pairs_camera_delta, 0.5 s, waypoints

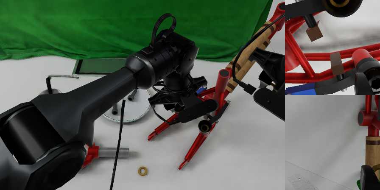R 265 -15 422, 15 26 95, -76 -59 28, 23. L 97 27 552, 18 46 87, -92 38 -2, 32. Camera 536, 3 -67 -75

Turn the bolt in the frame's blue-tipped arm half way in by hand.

R: position x=+0 y=+0 z=+0 rotation rx=+0.0 ry=-0.1 rz=+0.0 grip=-5 | L: position x=+0 y=-2 z=+2 rotation rx=-5.7 ry=-13.4 rz=-25.9 grip=+1
